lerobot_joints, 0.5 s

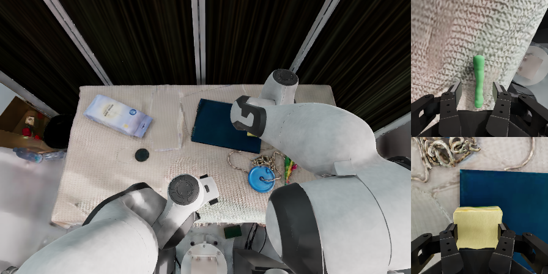R joints 25 28 -18 -121 16 145 135, 573 -184 61, -1 2 -100, 9 100 2, 52. L joints 26 -3 -65 -169 -9 168 -11, 267 59 54, 2 1 -100, -90 -43 -2, 46. Camera 185 6 879, 38 2 -93, 6 -100 1
{"right_j1.pos": 24.8, "right_j2.pos": 27.7, "right_j3.pos": -18.4, "right_j4.pos": -120.5, "right_j5.pos": 16.4, "right_j6.pos": 145.0, "right_j7.pos": 135.0, "right_grip.pos": 61, "left_j1.pos": 25.8, "left_j2.pos": -3.3, "left_j3.pos": -65.2, "left_j4.pos": -168.9, "left_j5.pos": -8.8, "left_j6.pos": 167.8, "left_j7.pos": -10.9, "left_grip.pos": 54}

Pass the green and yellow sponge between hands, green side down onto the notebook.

{"right_j1.pos": 26.2, "right_j2.pos": 28.7, "right_j3.pos": -19.7, "right_j4.pos": -119.9, "right_j5.pos": 16.3, "right_j6.pos": 145.9, "right_j7.pos": 137.1, "right_grip.pos": 14, "left_j1.pos": 26.7, "left_j2.pos": -1.5, "left_j3.pos": -65.4, "left_j4.pos": -168.7, "left_j5.pos": -5.8, "left_j6.pos": 168.1, "left_j7.pos": -13.2, "left_grip.pos": 54}
